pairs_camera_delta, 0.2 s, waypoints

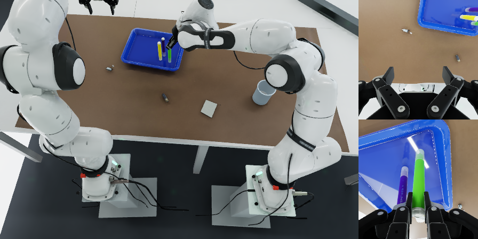R -51 -373 1213, -44 22 87, -45 78 -43, 17. L -318 -438 993, -1 55 83, 100 3 -1, 88. Camera 1073, 1 -44 -90

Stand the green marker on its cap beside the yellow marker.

R: position x=-14 y=-14 z=+11 rotation rx=+2.0 ry=+0.6 rz=+0.9 grip=-16
